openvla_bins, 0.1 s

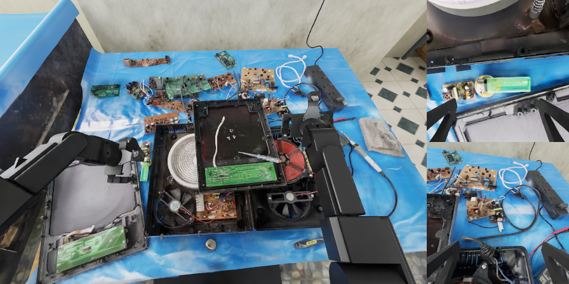R 292 -87 637, 9 -48 87, 99 -5 -13, 99. L -269 77 658, 34 32 88, -4 94 -32, 99. Base. Camera 673, 0 -50 -87

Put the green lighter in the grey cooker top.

128 128 128 128 128 128 253 128 129 130 128 124 129 253 128 128 128
